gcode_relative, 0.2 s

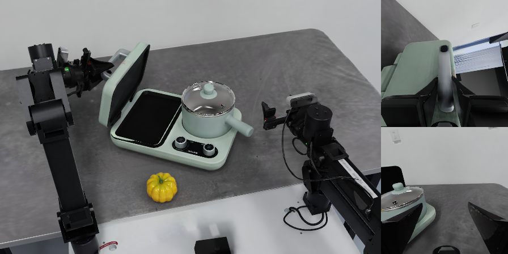R 246 -271 169, 98 16 -7, 15 -99 -7, 88. L 426 180 233, 37 -91 -19, -20 -28 94, 23. Camera -630 192 963, 71 -17 -68, -23 -97 0

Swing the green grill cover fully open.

T2 G91 G1 X9.3 Y14.4 Z-3.5 A-4.0 B2.6 C-0.1 S0.0
